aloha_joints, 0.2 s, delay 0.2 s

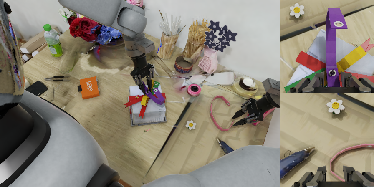R joints 24 58 -105 38 51 40 -77, 544 -327 80, -22 38 -90, 87 49 -1, 28. L joints 136 67 -72 -88 -59 10 47, 452 27 138, -13 -32 -94, -93 37 0, 28. Camera -14 -225 848, 50 31 -81, 52 -85 0
[2.366, 1.163, -1.252, -1.543, -1.030, 0.177, 0.824, 0.28, 0.410, 1.014, -1.837, 0.665, 0.884, 0.700, -1.339, 0.27]

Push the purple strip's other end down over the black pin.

[2.283, 1.114, -1.261, -1.546, -1.046, 0.155, 0.921, 0.27, 0.410, 1.014, -1.837, 0.665, 0.884, 0.700, -1.339, 0.27]
